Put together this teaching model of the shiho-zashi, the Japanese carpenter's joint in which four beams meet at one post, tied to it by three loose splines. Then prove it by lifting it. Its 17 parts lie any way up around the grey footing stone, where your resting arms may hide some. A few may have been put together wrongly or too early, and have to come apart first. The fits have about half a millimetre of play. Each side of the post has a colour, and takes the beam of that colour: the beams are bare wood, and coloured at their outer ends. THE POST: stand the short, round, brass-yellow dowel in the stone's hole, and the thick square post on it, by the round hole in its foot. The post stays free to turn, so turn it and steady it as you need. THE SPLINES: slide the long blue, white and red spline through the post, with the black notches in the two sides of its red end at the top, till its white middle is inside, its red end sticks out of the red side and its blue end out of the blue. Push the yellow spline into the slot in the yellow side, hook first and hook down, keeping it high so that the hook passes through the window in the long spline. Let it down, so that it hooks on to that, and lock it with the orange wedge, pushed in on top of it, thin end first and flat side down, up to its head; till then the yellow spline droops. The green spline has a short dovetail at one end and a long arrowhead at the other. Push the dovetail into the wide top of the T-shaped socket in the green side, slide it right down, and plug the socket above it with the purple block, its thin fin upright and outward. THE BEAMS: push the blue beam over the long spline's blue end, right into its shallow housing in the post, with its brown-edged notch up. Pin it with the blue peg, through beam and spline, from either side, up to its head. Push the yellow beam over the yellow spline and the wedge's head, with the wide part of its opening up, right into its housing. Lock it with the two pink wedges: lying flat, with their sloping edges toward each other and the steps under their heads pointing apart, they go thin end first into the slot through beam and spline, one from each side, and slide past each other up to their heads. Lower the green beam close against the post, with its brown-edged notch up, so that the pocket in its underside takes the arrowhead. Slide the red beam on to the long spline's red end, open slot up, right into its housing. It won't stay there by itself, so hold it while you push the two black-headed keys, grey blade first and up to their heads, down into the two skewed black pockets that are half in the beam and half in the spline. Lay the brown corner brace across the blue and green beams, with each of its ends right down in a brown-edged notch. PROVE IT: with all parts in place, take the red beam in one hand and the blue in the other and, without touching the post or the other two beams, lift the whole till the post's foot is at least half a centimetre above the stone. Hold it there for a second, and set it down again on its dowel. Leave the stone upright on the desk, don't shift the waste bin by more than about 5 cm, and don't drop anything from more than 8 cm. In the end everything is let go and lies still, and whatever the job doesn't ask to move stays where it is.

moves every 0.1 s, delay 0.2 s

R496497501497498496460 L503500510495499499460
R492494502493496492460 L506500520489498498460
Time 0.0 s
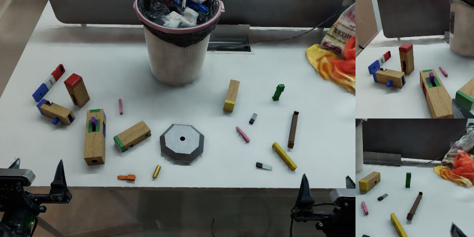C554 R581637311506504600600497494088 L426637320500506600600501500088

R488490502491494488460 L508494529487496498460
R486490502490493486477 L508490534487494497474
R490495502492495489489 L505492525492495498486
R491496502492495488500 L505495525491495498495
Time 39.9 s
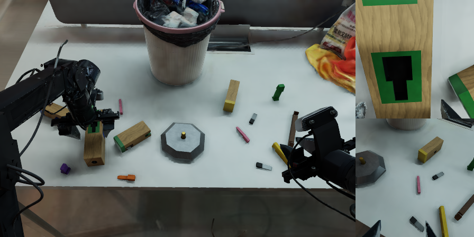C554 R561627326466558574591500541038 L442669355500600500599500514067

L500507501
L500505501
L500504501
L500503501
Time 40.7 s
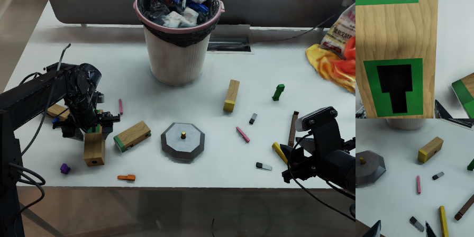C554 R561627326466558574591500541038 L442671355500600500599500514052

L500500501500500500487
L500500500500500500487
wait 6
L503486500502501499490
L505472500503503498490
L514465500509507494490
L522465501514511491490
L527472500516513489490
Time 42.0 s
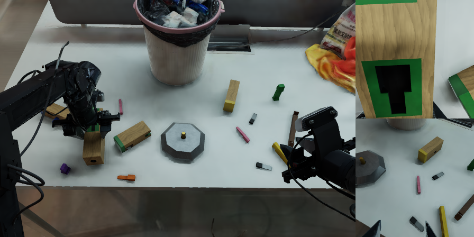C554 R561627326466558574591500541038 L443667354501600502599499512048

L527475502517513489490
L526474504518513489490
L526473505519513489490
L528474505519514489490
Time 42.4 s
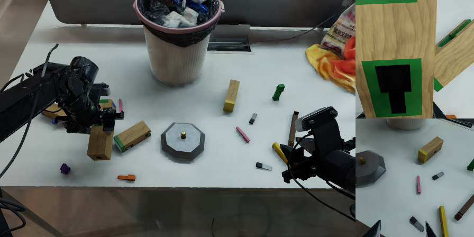C554 R561627326466558574591500541038 L451659353514598517599486497048

L529474506519514489490
L529475507519514488490
L529474507519514488490
L529475508519514488490
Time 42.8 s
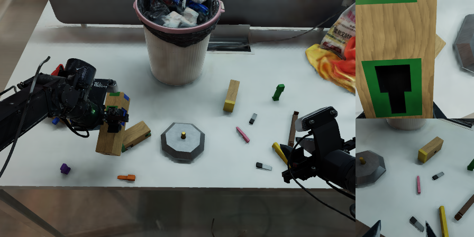C554 R561627326466558574591500541038 L459652353529590532595477478048

L530476508520514488490
L531478509521515487490
L531478510521515487490
L531478511521515487490
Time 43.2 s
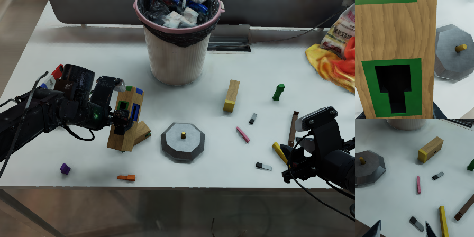C554 R561627326466558574591500541038 L468648353545579542587471460048

L532478510522515487490
L532479509522515487490
L532480509522515487490
L532482509522515487490
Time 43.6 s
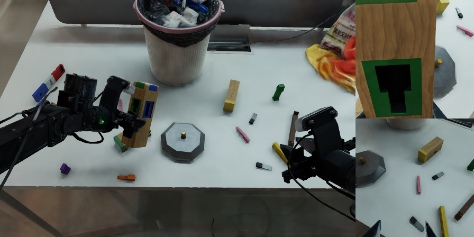C554 R561627326466558574591500541038 L477646355562563547575470442048

L531484507522516487490
L531484506522516487490
L530484504522516487490
L530484502522516487490
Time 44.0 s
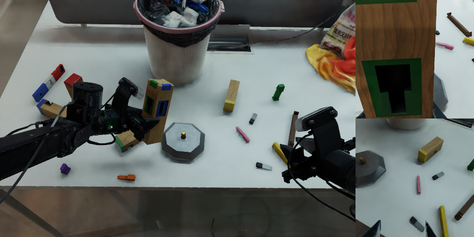C554 R561627326466558574591500541038 L486646357576544547561473426048

L529484500523516487490
L528484498523515488490
L525484496522514488490
L517483496517511491490
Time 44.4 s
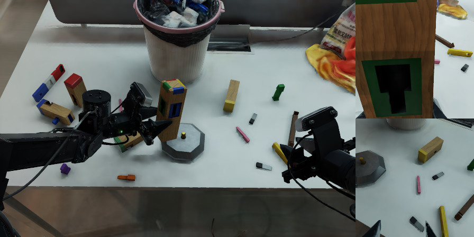C554 R561627326466558574591500541038 L496647358588524541545482413048

L514484496515510492490
L514484497514509492490
L514486496513508493490
L509488496510506495490
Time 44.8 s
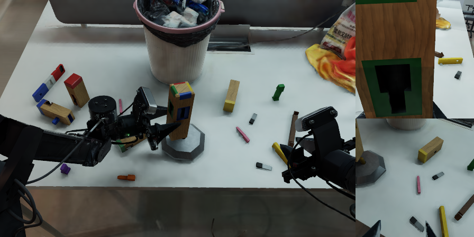C554 R561627326466558574591500541038 L502646358594510533534491406048

L505491497509504496490
L503494498507503497490
L503496498506503497490
L503495498506503497490
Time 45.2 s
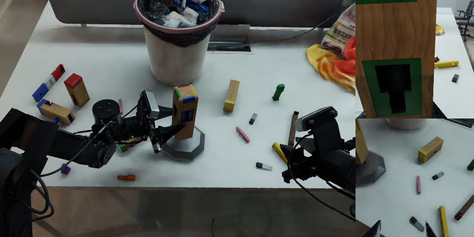C554 R561627326466558574591500541038 L504647357596505529529495404048

L502492498506502498490
L502492498504502499490
L501493498503501499490
L501493498503501499490
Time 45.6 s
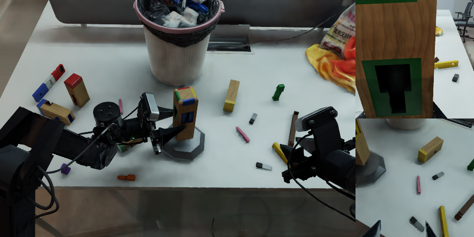C554 R561627326466558574591500541038 L505648357596502528528497404048

L501492498503501499490
L501492498503501499490
L501493498503501499490
L501493498503501499490
L501494499503501499490
L500495500
L500498500
hold
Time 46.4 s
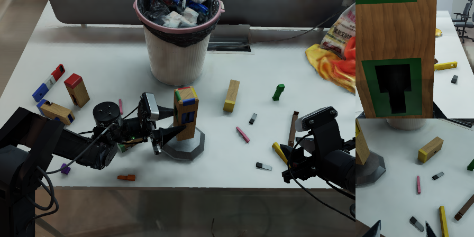C554 R561627326466558574591500541038 L505647356596501527527499404048

hold
hold
hold
L500501501
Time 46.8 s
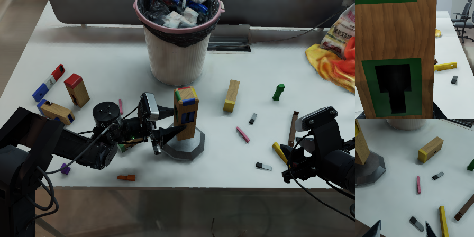C554 R561627326466558574591500541038 L505647356596501527527499404048

L500503502
L500503502
L500505501
L500505500
L500504500
L500504500
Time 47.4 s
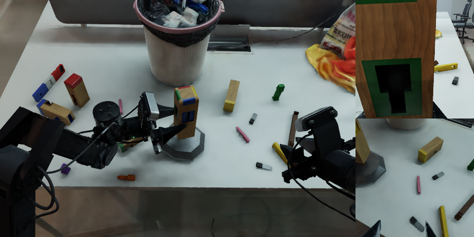C554 R561627326466558574591500541039 L505646357596500527527500404048

L500504500
L500504500
L500503500
hold
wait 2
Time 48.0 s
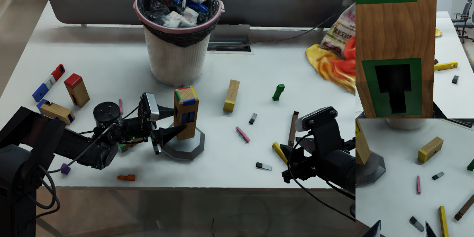C554 R561627326466558574591500541039 L505647357596501527527500404048

L499502501
L499503502
L500504501
L501503500
L501502500
